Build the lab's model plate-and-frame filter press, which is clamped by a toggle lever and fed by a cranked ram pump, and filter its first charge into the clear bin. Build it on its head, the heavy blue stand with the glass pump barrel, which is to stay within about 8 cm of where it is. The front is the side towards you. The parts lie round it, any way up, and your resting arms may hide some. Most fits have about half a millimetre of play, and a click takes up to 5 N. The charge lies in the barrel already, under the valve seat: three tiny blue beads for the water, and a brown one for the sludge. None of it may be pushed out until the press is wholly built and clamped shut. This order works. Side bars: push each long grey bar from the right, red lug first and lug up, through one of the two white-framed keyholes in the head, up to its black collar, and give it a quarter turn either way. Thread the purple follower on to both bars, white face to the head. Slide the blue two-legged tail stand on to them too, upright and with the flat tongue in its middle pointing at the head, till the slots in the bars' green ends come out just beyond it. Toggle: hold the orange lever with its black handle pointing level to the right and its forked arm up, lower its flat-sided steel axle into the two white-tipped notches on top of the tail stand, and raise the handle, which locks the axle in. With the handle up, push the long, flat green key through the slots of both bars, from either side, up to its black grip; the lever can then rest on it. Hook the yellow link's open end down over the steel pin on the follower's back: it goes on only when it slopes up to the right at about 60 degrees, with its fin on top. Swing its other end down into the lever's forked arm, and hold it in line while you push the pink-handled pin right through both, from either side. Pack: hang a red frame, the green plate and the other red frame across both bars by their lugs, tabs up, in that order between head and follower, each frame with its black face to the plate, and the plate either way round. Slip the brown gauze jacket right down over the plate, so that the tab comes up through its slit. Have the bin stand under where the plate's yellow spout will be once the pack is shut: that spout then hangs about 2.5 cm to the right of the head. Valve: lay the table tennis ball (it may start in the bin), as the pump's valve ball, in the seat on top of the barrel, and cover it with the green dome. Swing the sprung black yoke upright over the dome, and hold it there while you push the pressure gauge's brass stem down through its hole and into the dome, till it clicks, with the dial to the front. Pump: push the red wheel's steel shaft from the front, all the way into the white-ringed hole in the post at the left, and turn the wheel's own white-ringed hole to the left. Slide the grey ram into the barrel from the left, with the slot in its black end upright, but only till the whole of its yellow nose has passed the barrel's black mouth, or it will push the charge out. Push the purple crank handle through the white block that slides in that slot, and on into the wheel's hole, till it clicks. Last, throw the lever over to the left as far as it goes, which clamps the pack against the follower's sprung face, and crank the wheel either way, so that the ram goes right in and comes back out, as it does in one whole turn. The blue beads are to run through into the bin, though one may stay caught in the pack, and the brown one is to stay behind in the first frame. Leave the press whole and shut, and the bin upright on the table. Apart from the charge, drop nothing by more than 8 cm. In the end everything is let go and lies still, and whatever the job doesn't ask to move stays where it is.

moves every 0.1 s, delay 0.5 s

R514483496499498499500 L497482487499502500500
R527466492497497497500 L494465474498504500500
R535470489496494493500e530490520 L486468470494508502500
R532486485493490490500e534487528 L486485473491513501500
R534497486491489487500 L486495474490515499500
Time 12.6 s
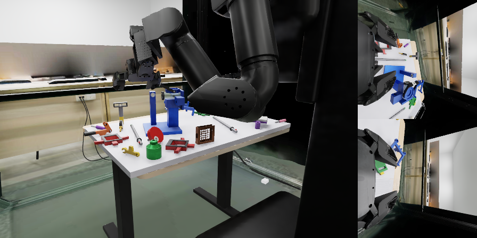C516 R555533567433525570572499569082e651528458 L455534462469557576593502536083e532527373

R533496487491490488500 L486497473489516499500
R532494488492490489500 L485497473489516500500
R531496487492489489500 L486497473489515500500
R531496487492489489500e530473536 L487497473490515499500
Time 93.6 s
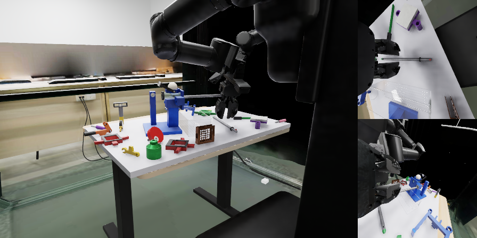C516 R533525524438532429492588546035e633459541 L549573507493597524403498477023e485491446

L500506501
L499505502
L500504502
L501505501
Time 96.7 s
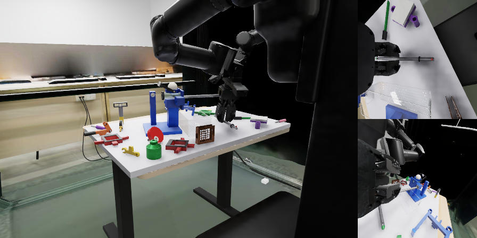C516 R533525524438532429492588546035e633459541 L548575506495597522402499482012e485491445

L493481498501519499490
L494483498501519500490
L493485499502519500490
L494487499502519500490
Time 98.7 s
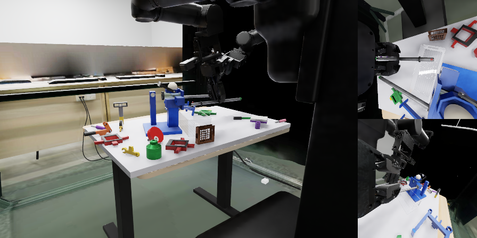C516 R533525524438532429492588546035e633459541 L539551493525596509456503590012e471462440

L498497501501503501490
L500497501
L501497501
L502497503
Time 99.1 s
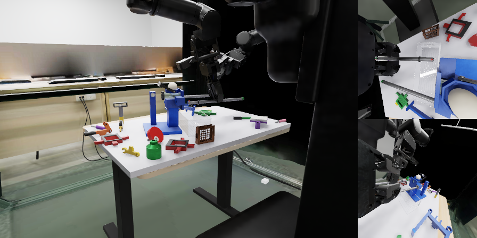C516 R533525524438532429492588546035e633459541 L537550491527596505471502596012e469457438

L501497503
L501497503
L501497503
L501497503
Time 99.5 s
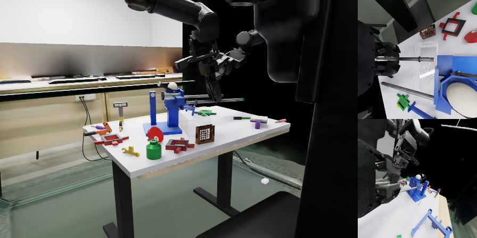C516 R533525524438532429492588546035e633459541 L536550490526596504475502597012e469455437

L501497503
L501497503
L501498502
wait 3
L496499499
L492499498499501500490
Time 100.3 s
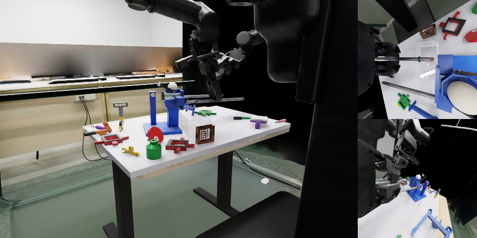C516 R533525524438532429492588546035e633459541 L537549491526596505476502597012e469455437

L491500498
L493501498
L496502499
L497503499
L498502497
L499502495
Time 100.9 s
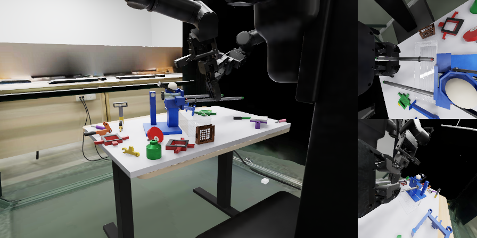C516 R533525524438532429492588546035e633459541 L535549491526596505477502597012e468454436

L499500496
L498499497
L498499500
L498500502
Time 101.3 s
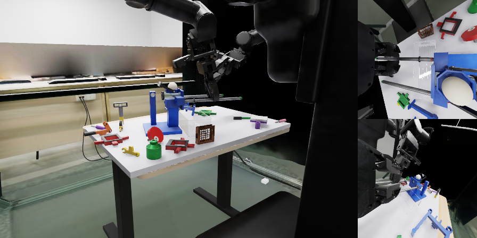C516 R533525524438532429492588546035e633459541 L534549491526596505477502597012e468454435

L498502502
L497503502
L497502500
L496501498
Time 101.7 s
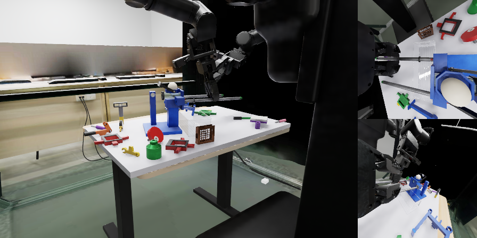C516 R533525524438532429492588546035e633459541 L534549490526596504477502597012e468453435

L496501498
L496501499
L497501499
L498501499
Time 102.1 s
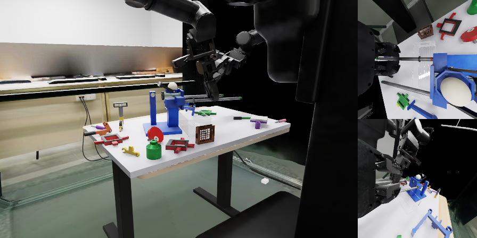C516 R533525524438532429492588546035e633459541 L534549490527596504477503597012e468453435

L498501500
L498501500
L498501499
L498501499
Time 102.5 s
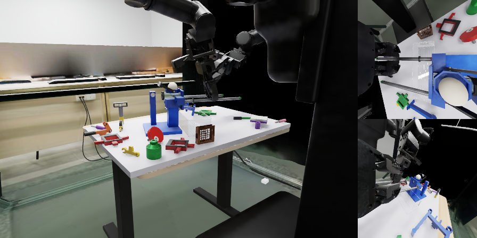C516 R533525524438532429492588546035e633459541 L533549490526596504477502597012e467453434

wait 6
L499500500506500502490
L499500500512500503490
L500500499502500500490
L500499498490500497490
L499499501485499497490
L499500501485500497490
L498500501494500499490
L497500501504499501490
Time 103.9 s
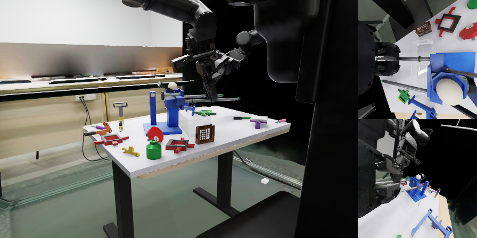C516 R533525524438532429492588546035e633459541 L532549490524596511477494597012e466454432

L496500499505500501490
L495499498
L496499499
L495500499
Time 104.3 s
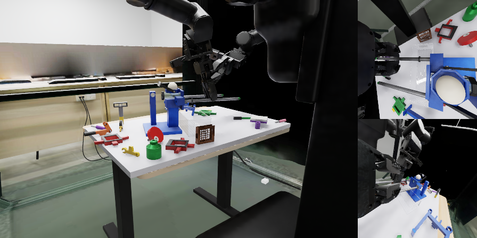C516 R533525524438532429492588546035e633459541 L532549490528596495477512597012e468452436

L495500499
L495500499
L497499500
hold
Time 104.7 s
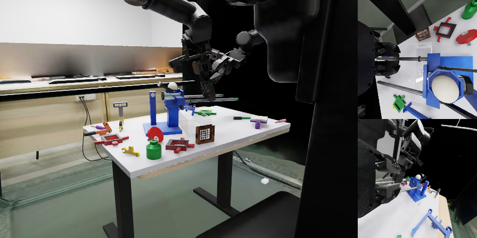C516 R533525524438532429492588546035e633459541 L530549489527596499477508597012e467452433

hold
hold
L498500500
L495500499
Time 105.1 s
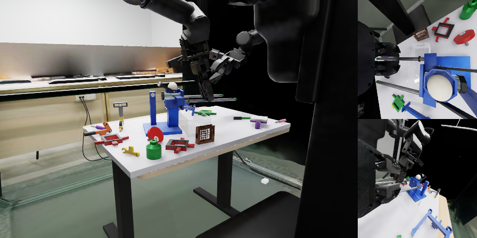C516 R533525524438532429492588546035e633459541 L528549489527596499477508597012e466452432

L494500499
L494500499
L494500499
L494500499
L496500500
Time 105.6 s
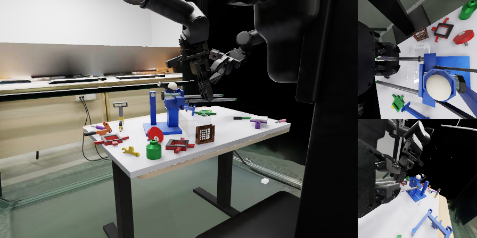C516 R533525524438532429492588546035e633459541 L527549489528596498477508597012e466452432

hold
hold
hold
L499500499
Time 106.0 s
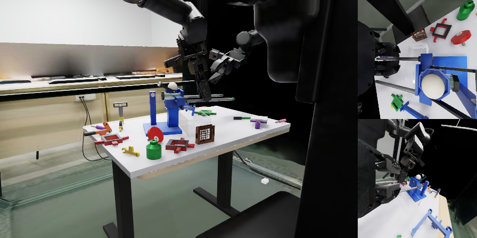C516 R533525524438532429492588546035e633459541 L525549488528596499477508597012e465451430

L497500499
L498500499
hold
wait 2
L499500500507500501490
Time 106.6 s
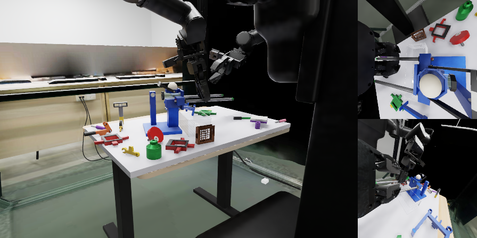C516 R533525524438532429492588546035e633459541 L524549488527596499477508597012e465451429

L499499500515500503490
L499499500518500504490
L499500499518500504490
L499501499518500504490
L499501499517500504490
L499501499517500504490
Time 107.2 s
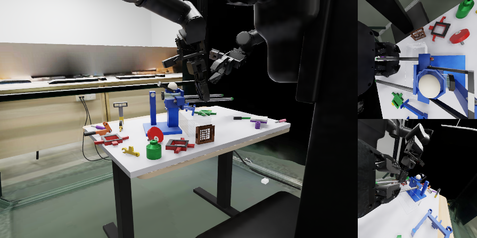C516 R533525524438532429492588546035e633459541 L524549488526596505477501597012e464452426

L499501499518500504490
L499501499518499504490
L499501499517499505490
L499501499517500505490
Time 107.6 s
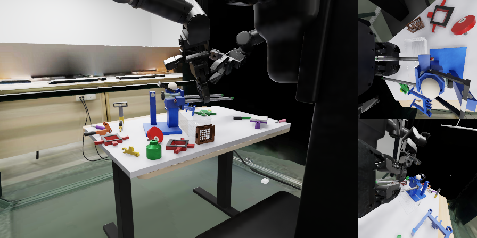C516 R533525524438532429492588546035e633459541 L524549488521593530478474594012e461454416

L499501499517500504490
L499501499517499504490
L499502499517499504490
L499502498518500505490e502508510
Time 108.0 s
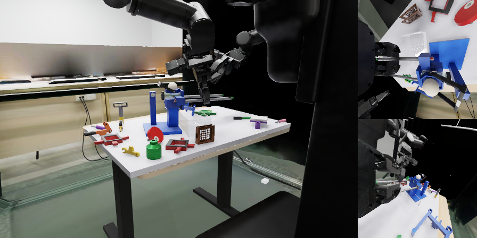C516 R533525524438532429492588546035e633459541 L524549489515583553480450584012e460459408

L499502498518500505490e503508516
L499502499517500505490
L499502499517500505490
L499503499517500505490
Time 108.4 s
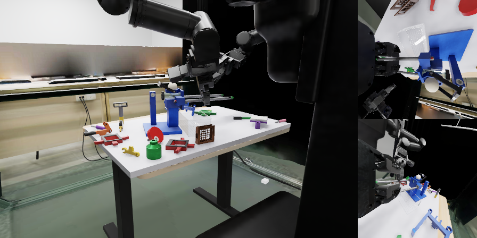C516 R533525524438532429492588546035e633459541 L524548489510568572484429569012e460465405

L499503499517500505490e508521516
L499502499517500505490e509521519
L499503499517500505490
L499502500518500505490
